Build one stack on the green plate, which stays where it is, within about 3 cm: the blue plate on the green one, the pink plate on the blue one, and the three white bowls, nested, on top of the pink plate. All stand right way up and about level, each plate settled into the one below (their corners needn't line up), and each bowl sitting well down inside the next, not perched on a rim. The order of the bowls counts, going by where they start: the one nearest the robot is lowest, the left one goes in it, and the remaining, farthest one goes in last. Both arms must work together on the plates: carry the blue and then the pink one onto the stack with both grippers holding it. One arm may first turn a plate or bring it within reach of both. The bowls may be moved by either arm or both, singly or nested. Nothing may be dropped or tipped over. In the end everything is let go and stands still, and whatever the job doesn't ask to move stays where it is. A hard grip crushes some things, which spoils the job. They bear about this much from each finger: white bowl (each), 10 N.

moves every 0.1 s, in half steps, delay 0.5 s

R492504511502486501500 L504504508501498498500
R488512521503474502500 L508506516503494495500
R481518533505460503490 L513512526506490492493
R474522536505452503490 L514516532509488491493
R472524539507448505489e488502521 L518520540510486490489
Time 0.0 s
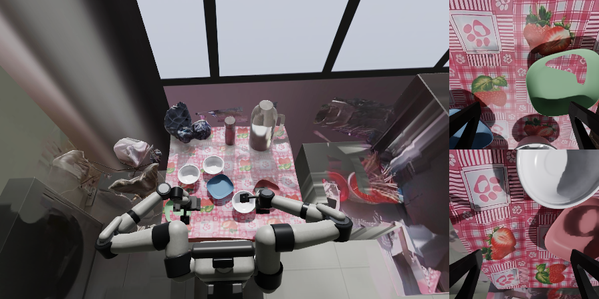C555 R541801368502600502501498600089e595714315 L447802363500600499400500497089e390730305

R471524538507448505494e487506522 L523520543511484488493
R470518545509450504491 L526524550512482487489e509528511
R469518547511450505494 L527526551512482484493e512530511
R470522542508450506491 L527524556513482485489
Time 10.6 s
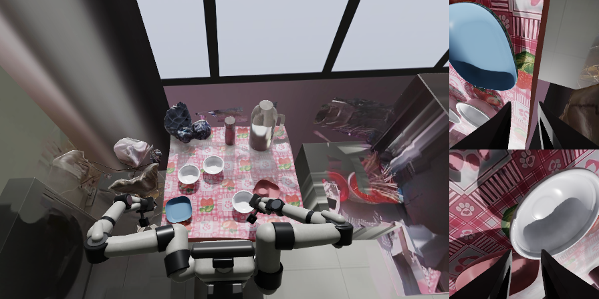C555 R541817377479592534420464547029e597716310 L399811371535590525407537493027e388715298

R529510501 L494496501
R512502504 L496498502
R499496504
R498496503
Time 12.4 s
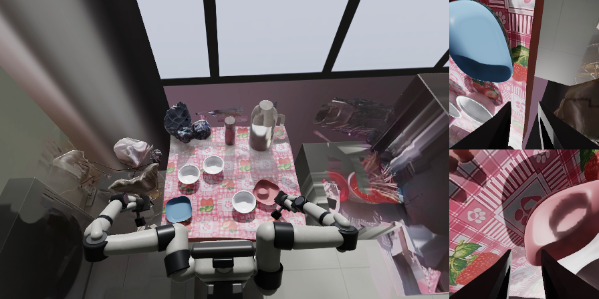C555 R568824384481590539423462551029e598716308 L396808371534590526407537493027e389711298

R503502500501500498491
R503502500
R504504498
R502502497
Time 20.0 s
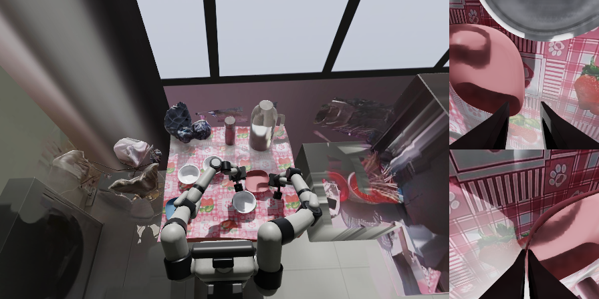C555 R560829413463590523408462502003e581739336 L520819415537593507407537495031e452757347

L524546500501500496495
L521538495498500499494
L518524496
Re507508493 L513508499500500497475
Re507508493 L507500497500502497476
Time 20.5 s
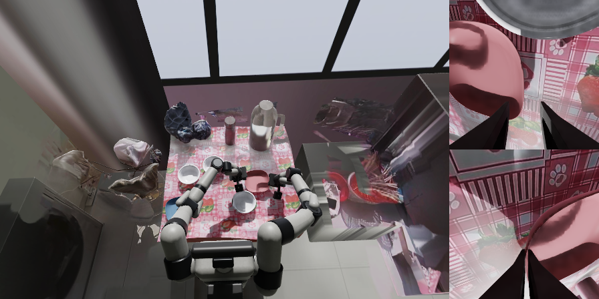C555 R560829413463590523408462502003e581739336 L522823416537593509407537496030e455756347

R500504493 L503498500500500500490
R503504492
R503502495
R503500495
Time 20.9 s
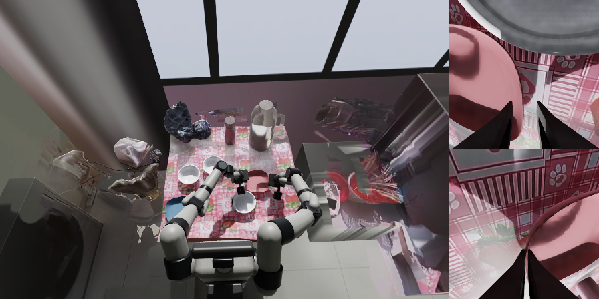C555 R560829414463590525408461502003e581740336 L525830416537593508407537495010e461755348

R502490497 L500488500
R503478500 L502478501
R500456503 L502456504
R498442503 L499442504
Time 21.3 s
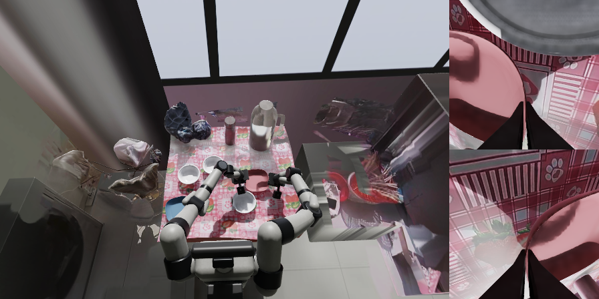C555 R559829414463590524408461501003e581740335 L525829416538592508408538495003e461755348

R501440506 L498444506
R502450504 L497456508
R499474502 L498478503
R497490500 L498494503
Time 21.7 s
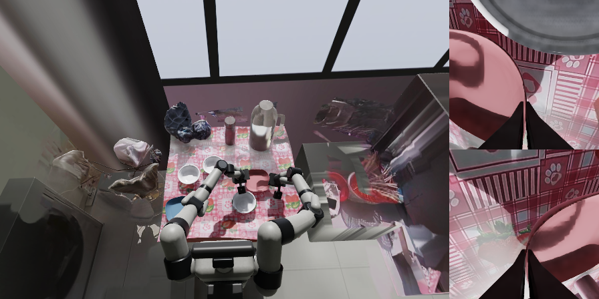C555 R560827413463590523408461502003e583739334 L525826415537593507407537496003e459755348

R497498500 L496502502
L496502502
L496502502
L496502502
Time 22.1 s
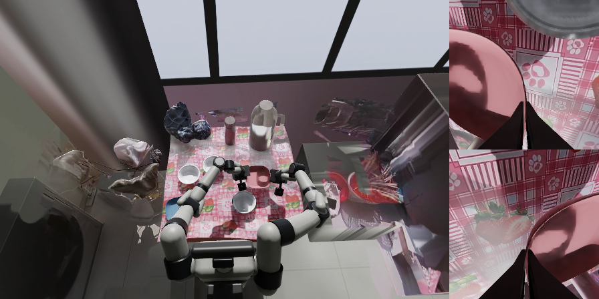C555 R560817413463590524408462502003e585733333 L526816416538592508408538496002e455756348

L496502502
L496500502
L496500502
L496500502
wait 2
R482498494 L482500494
R465496487 L465500487
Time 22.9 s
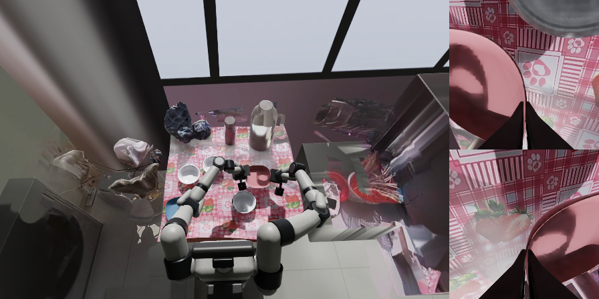C555 R560817413463590523408462502003e586732332 L526816415538592508408538496002e454756347

R438496480500496500498 L437498475498496499498
R419496472500494500498 L420498465498494499498
R400496465500494500498 L396500456498494499498
R387494462502494501498 L384500449498494499498
R381494460502492501498 L378500447498492499498
R379494460502492501498 L376498446500492500498
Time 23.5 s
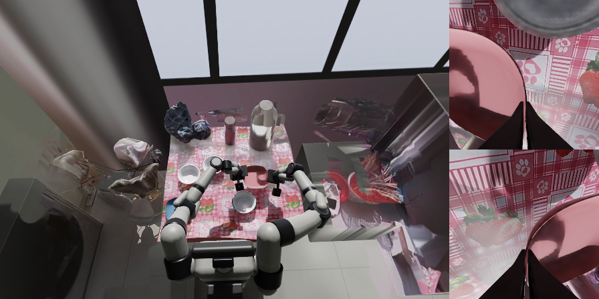C555 R553816411463590523408462501003e586731331 L519815413537593509407537495002e445758344

R376496461500492500498 L375502448500492500498
R374500459499492502498 L372504448500492500498
R374502459500494503498 L372508448498492499498
R373504458500494503498 L372510446497492500498
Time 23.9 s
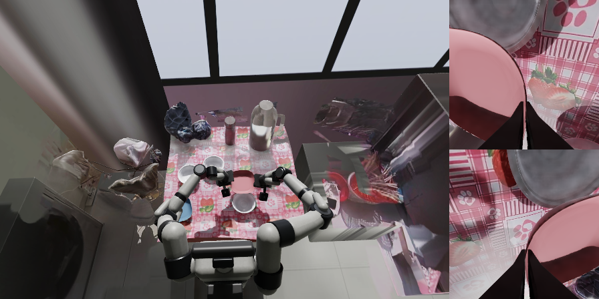C555 R531815403462590521407462496003e587730330 L497814403537592510408538491002e424761334

R371504457499492502498 L371512443497492500498
R372508456499492502498 L370512442499494502498
R370510452499492502498 L371514440499494502498
R370510452499494502498 L372514438496494502498
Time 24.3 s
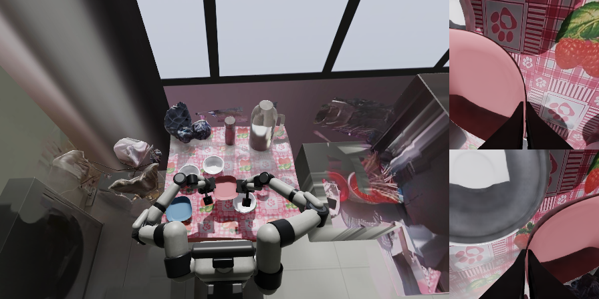C555 R507814395461590519408462491003e583733334 L472814393537592513409538485002e405757319

R375508455499494502498 L377512442496494502498
R376506456498492503498e425536530 L382512445498496503498
R386506460499494502498e423530526 L388512450499496502498
R392506462500494500498 L394510452499494502498
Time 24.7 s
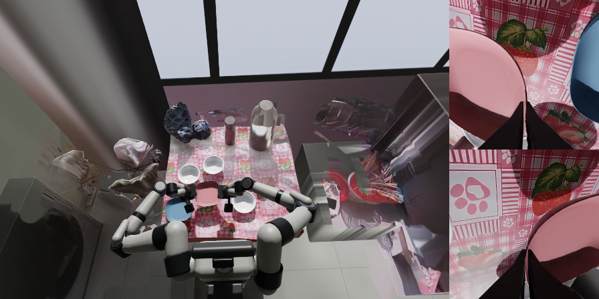C555 R485815388460590518408462486003e575739338 L450814385537592515410539480002e394747307

R413524470 L416528462499494502498
R435544478499498502498 L437548475
R469550485 L472554485
R490542493 L494546491
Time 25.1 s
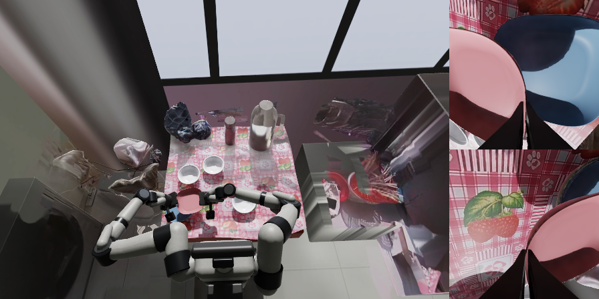C555 R458817378459590515409462482003e561748344 L424816373536592516411539476002e387730298

R497520500500500503521 L501524498498500499521
R497506500500500503521 L500510497498500499521
R497502500499500502515 L498502496498500499516
L501502496
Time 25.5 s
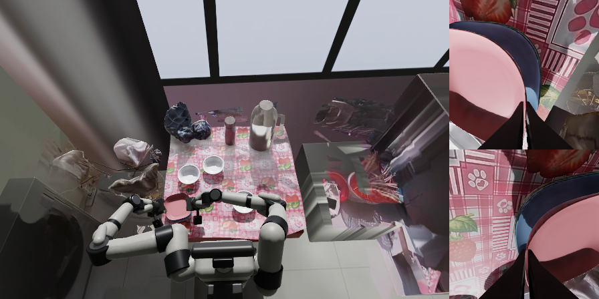C555 R445823373459590513410462480003e550753346 L411823368534593516411537473002e387725297

L502502497
R496500502 L503502495
L501502496
hold
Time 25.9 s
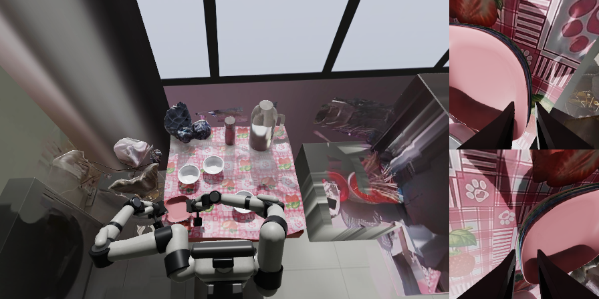C555 R446826373459590513410462479022e549755346 L411826368534593517411537473022e387729297

hold
hold
hold
R510478497 L500496500
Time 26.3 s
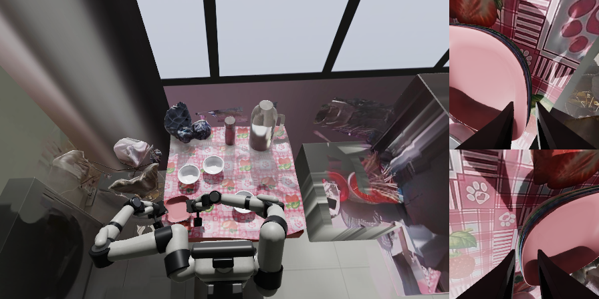C555 R445826373459590513410462479022e549755346 L411826368534593517411537473022e387729297

R519458494 L498492499
R558454497502508501500 L495486497
R596464507503518500500 L492480497
R631488510502526501500 L494474498
R642500508500530503500 L494470501
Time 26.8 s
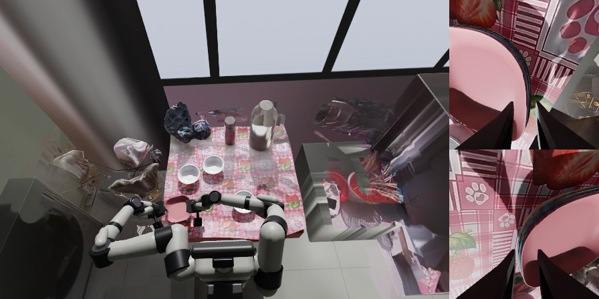C555 R445826373458590512410461479022e550755345 L411826368534593516411537473022e387729297

R646506501499530504505 L490466500
R643502503500530503505 L488462499
R640504499500530503500 L481460496
R639502498499530504500 L476460495
